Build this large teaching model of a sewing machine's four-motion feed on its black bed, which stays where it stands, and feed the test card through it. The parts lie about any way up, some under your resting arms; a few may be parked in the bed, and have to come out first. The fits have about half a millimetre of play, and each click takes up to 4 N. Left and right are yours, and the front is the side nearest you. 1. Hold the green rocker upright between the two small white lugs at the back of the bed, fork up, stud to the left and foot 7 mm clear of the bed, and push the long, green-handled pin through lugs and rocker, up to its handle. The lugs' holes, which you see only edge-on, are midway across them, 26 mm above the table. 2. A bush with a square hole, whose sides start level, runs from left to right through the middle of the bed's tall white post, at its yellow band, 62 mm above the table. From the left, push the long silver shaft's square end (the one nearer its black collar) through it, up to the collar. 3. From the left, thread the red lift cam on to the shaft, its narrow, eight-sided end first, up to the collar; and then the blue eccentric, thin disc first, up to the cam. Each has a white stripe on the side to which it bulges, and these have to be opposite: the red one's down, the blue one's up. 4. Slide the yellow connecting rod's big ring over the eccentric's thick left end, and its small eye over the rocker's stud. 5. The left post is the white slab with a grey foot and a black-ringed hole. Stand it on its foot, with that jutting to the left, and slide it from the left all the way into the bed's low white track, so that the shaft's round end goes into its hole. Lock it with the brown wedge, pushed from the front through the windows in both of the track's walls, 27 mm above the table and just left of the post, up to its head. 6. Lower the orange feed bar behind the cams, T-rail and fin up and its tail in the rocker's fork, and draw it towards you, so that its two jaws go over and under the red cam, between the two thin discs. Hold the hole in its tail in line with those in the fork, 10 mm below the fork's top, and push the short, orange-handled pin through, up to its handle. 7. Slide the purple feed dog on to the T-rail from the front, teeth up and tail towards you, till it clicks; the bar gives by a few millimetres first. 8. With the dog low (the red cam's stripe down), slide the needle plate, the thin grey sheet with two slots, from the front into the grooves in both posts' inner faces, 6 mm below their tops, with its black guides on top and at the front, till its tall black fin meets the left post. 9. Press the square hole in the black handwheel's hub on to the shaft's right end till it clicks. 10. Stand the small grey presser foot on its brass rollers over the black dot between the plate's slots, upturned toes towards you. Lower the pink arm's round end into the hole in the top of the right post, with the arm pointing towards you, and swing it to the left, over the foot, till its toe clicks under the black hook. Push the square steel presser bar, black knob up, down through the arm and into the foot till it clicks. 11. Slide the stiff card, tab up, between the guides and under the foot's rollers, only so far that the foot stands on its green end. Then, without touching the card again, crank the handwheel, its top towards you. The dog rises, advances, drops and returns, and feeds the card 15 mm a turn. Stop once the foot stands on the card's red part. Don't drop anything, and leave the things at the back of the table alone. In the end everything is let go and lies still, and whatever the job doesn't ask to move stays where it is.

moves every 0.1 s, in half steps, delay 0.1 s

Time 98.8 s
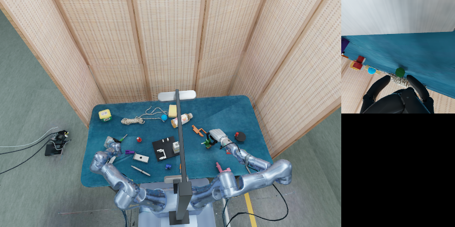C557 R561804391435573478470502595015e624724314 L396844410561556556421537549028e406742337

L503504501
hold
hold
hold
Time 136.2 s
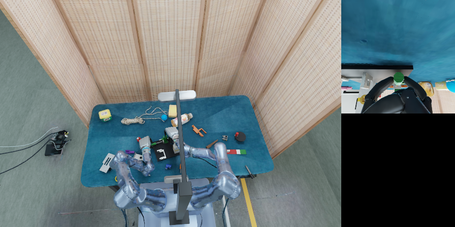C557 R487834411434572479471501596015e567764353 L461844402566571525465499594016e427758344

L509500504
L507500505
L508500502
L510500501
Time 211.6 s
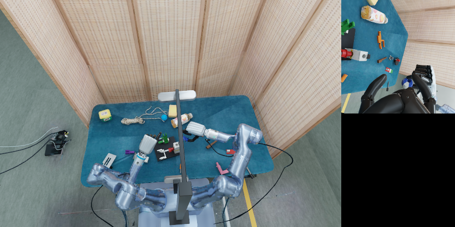C557 R519772382439559448421461548035e589699351 L480765381571547552537412528043e402753326

R531454519499506507490 L557478507512512505500
R540442526502508508490 L570474507514516504500
R524466514502504503490 L543486504508510502500
R530474520503506505490 L543484504506510503500
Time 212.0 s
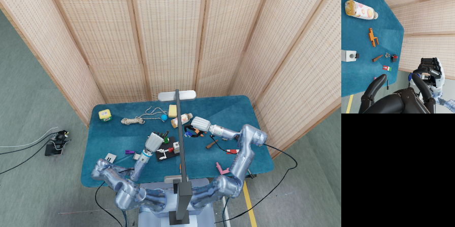C557 R525763386434556450425458551035e591695347 L490761382574545550541411519043e406753332

R543470529500510509490 L558478506511512503500
R554462536500512509490 L571474509514516504500
R532478521500506504490 L569476510512516505500
R511494508 L567474509512514505500
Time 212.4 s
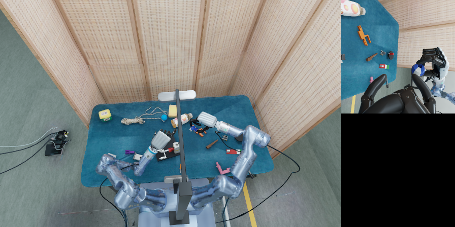C557 R532757391429553454430454555035e593694345 L501757384578543546545411508043e412752338

L561476507511512503500
L543484504508510502500
L535492506505506502500
L534496508504506503500
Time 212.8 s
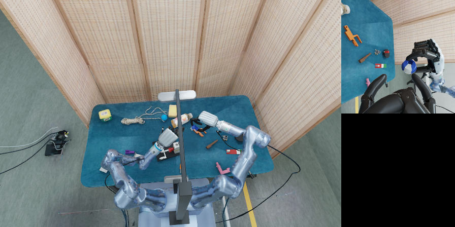C557 R533757392428553455431453555035e594694345 L512753385580541543547412498043e418750343

L534498508504506503500
L525496509
L521498504503502501500
L518498504
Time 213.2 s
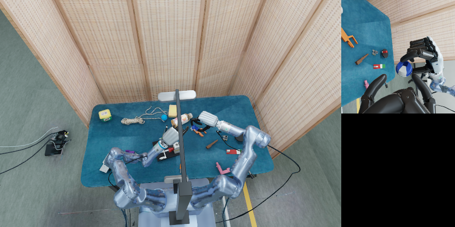C557 R533757392428553454431453555035e594694345 L518752386581541542548412494043e422750346

L518500504501504502500
L516498505
L515498506503502501500
L514498504
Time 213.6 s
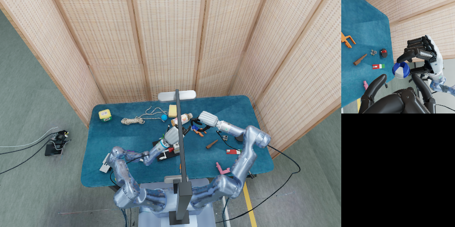C557 R533757392428553454431453555035e594694345 L520752387581541541548413492043e424750347

L508500502
L504500500
hold
hold
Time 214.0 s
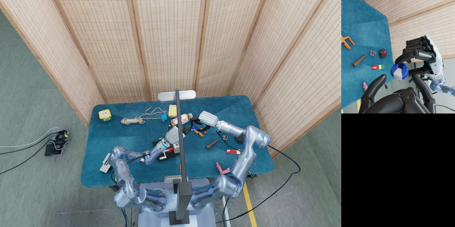C557 R533757392428553454431453555035e594694345 L521751387582541541548413491043e425750347

L506502503
L512504505
L514508508
L514508508
L513506507
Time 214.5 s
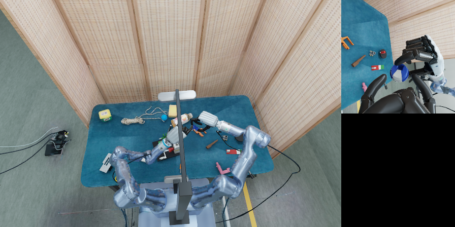C557 R533757392428553454431453555035e594694345 L523752388582541541548413491043e427751348

L513506507
L513506507
L513508507
L513508507
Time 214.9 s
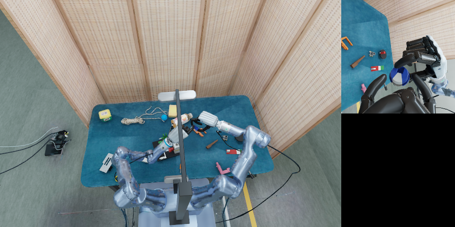C557 R533757392428553454431453555035e594694345 L526754389582541541548413491043e429752348

L513506507
L513504507
L513506507
L510506506
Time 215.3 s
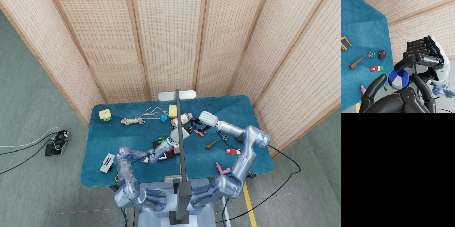C557 R533757392428553454431453555035e594694345 L528755390582541541548413491043e431753349

L505504504
hold
hold
hold
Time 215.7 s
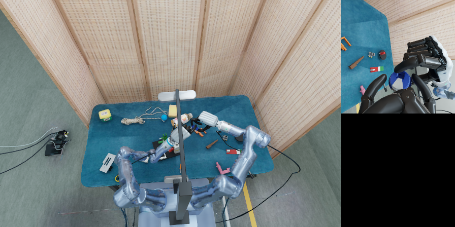C557 R533757392428553454431453555035e594694345 L529755390582541541548413491043e433754349

hold
L503500501499500498460
L502500499499500498460
L500500500500500500470
L500500500500500500470
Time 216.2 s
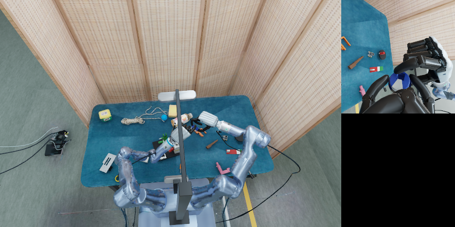C557 R533757392429553454431454555035e594694345 L529755391582540541548412492035e433754349

L500500500500500500470
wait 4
R500500500500500500525
R500500500500500500525
R500500500500500500519
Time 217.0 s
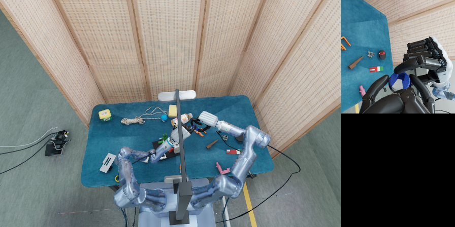C557 R533757392428553454431454555040e594694345 L529755391582540541547412492034e433754349

R500500500500500500505 L499500498500500500471
L499500498500500500471
L500500500500500500471
hold
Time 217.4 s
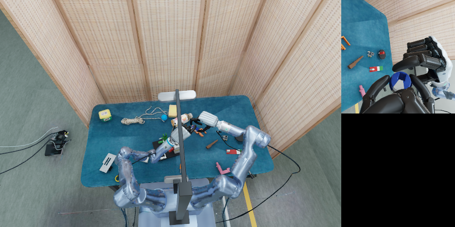C557 R533757392428553454431454555047e594694345 L529755391582540541547412492034e433754349

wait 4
R518486513
R540470526
R560486522503510498500
R569510510503518498500
R552516503500514500500
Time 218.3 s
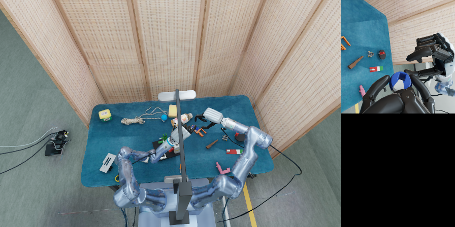C557 R541754396427554458433453557047e596694344 L529755391582540541547412492034e433754349

R544526496502516499500
R546542488503522498500
R552554483499526498500
R550552484500526500500 L489502497489494501490
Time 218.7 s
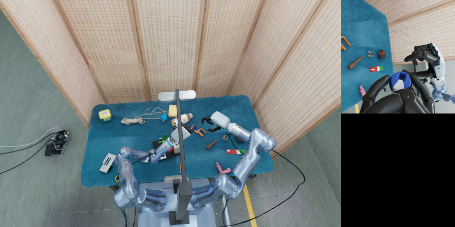C557 R553762394422556471442452566047e601698342 L529755391582540541547412492034e432754348

R550552484500526500500 L477504496480488502490
R550554484500526500500 L473506497475488500490
R531532490500516500500 L483504498486494499490
R530532488498516501500 L483506498487494501490
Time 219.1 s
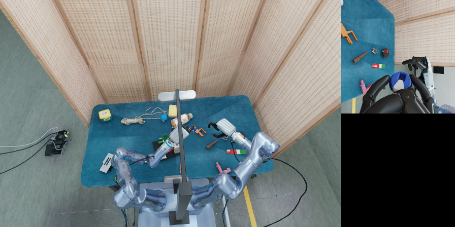C557 R561770392419557484452452573047e606704340 L526756390579546541548412505034e427754347

R541540487502522499500 L477510499480488502490
R550554484500526500500 L474512498475486500490
R531530490500514500500 L484506500484494500490
R529530491500514500500 L486512503486494499490
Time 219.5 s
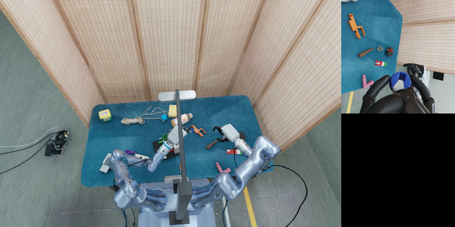C557 R569779389418558496462452579047e611712339 L521758389576552540548415520034e423754344

R542540488503522498500 L480522504479488500490
R549554482502526499500 L479528503475486500490
R548552483503526501500 L480528502475488500490
R550552484503526501500 L480528504475488500490
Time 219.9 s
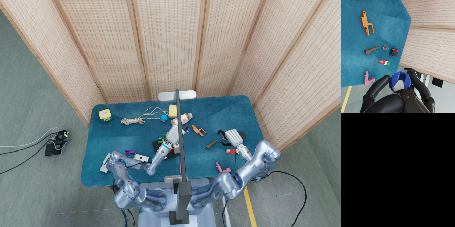C557 R577787387420559509473450582047e614720336 L518762390572557539546418534034e421756342

R550552484502526499500 L480528504476488497490
R529530491500516500500 L489518501486492499490
R529530491501516502500 L488518502486492499490
R542540488503520498500 L481522503479488500490
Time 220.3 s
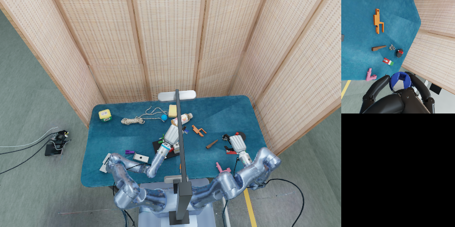C557 R585795384422559522485449585047e617730332 L515767391569562536544424548034e420758340

R549554482502526499500 L478530505475486500490
R529530491502516499500 L489516501485492497490
R509510495 L484524504480490497490
Re507498487 L475538509470484500490
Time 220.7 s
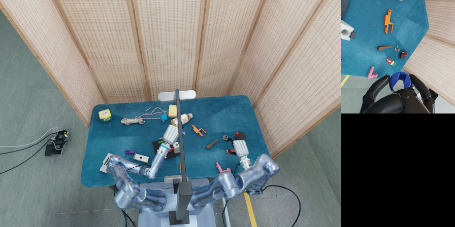C557 R592803382427560532495448586047e619738327 L511772392566568532539432563034e421760339

Re507498484 L472548511463480500490
L475546509463480500490
L475548509465480499490
L476548511465480499490
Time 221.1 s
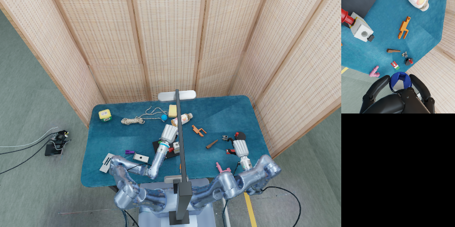C557 R592803382426560532495448585047e619738326 L506780394562575524530449580034e422762339

L476550511463480500490
L477546508465482499490
L472548504465482499490
L467550502464480502490
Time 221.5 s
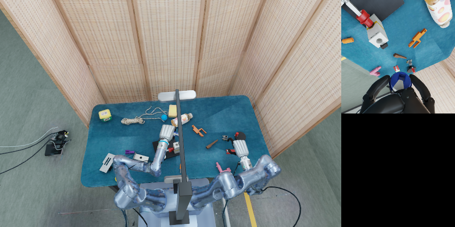C557 R592803382427560532495448585047e619738326 L501790396560579513518471594034e426763340

L461552492464480502490
L455552481465480499490
L470532487478488501490
L468528483480488502490e491494500
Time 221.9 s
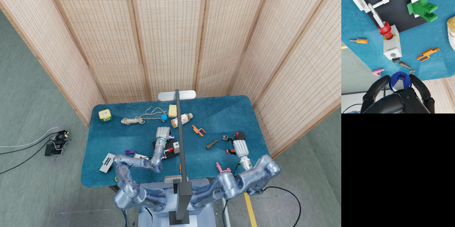C557 R592803382427560532495448585047e619738326 L492801394558581501505495600034e426763340

L459534475477486499490
L455536477478488501490
Re504498491 L457536476478488501490
Re506498490 L452538472475486500490
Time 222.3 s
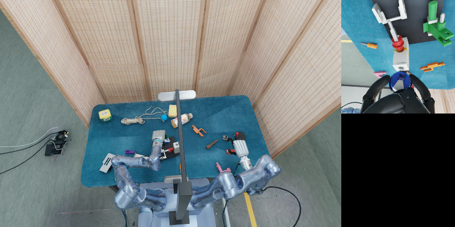C557 R592803382427560532495448585047e619738326 L486807390559581494498509600034e424763339

L454536475476486502490
L458538478477486504490
L457546476476486502490
L461544478478486501490
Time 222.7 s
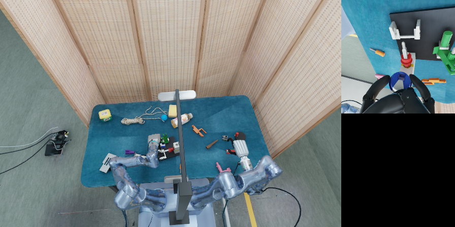C557 R592803382427560532495448585048e620738325 L476816385559579485487528595034e421764337

L468544483479488500490
L474542487481490499490
L477540488482492501490
L485532490487494501490
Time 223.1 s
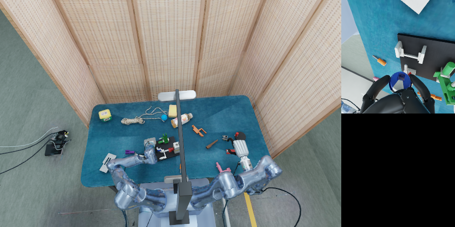C557 R592803382427560532495448585048e620738325 L470824382560577479480540589034e419765334

L489526492490494499490
L496522493490496499490
L501518497493496499490
L506516499493496499490
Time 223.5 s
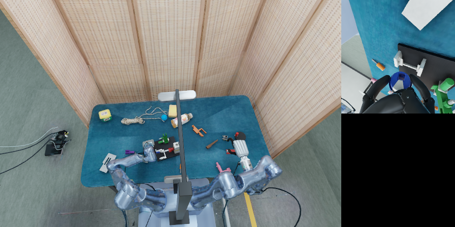C557 R592803382427560532495448585048e620738325 L469829381561576476476546586034e420765334

L506514499493498499490
L506514499496498500490
L505514497496498500490
L505512497e503492510
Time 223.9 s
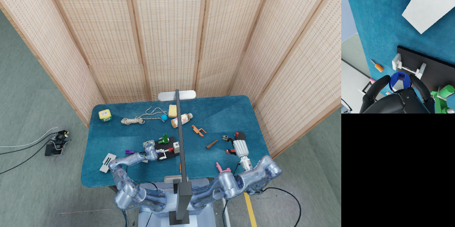C557 R592803382427560532495448585048e620738325 L469831381561575475475549584034e421766335

L503506498e500490509
hold
hold
hold
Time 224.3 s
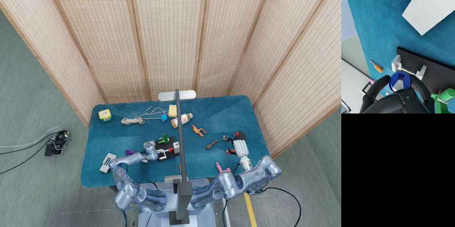C557 R592803382427560532495448585048e620738325 L470833381561575474475549583034e421765335

hold
L502502499510498497490
L502502499521498493490
L502506495526500493490
L503506496527500492490
L504504495527500492490
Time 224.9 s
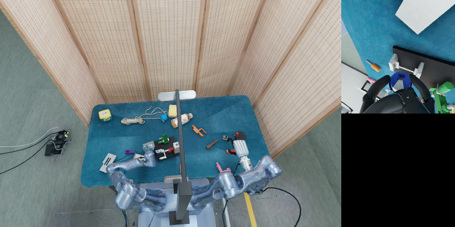C557 R592803382427560532495448585048e620738325 L470833381565575488475536590034e417769328

L504504495527498492490
L504502495515500494490
L503502496e495496498
Le498492508
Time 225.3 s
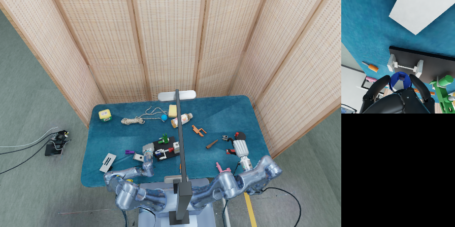C557 R592803382427560532495448585048e620738325 L470834380568573497476526593034e414772320

hold
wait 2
L502500499
L506498499498500497490
L506500499
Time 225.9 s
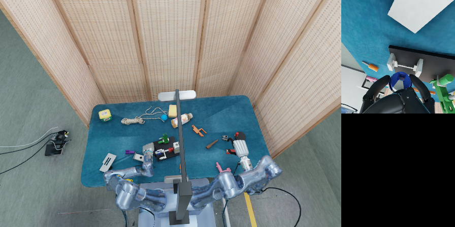C557 R592803382427560532495448585048e620738325 L470834380569573497476526594034e414771321

L504498503
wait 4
L503500501
L505500502
L508500502
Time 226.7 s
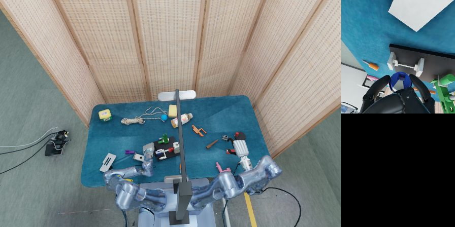C557 R592803382427560532495448585048e620738325 L471834380569572496477527593034e414771322

L508500502
L507500501
L507500501
L507500501e503492514
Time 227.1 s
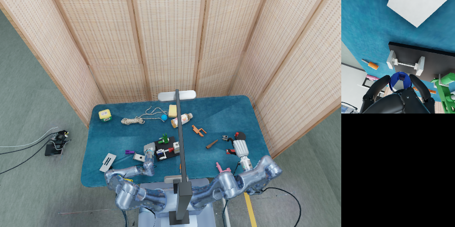C557 R592803382427560532495448585048e620738325 L473834381569572496477527593034e415771323

L508500502e503492517
L505502502
L505502502
L507500501
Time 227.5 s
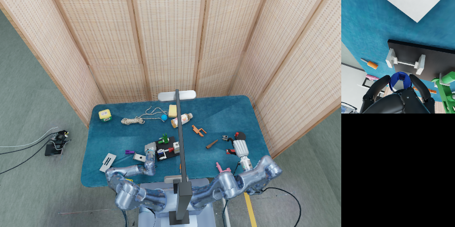C557 R592803382427560532495448585048e620738325 L474834381569572496477527593034e416771325

L507500501
L507500501
L507500501e504492516
L508500502e505490518
